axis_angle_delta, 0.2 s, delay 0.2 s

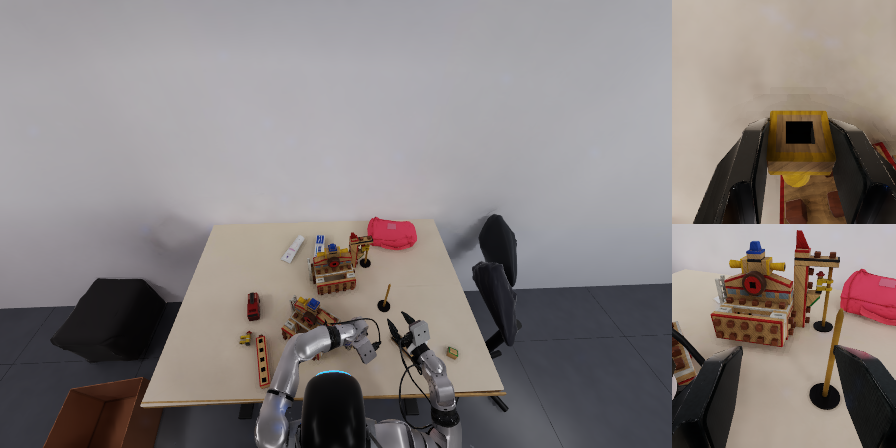R 307 -196 207, 88 46 -8, 46 -89 -2, 50. L 283 -63 46, 5 5 -100, -58 81 1, 31. Camera -61 -8 1004, 70 1 -72, 2 -100 1

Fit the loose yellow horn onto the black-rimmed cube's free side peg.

right position: -1.6 -0.2 1.3; rotation: -0.50 -0.67 -0.55 5.1; gripper: 5.1
left position: 0.0 0.2 4.3; rotation: -0.68 0.51 0.53 6.7; gripper: 0.0
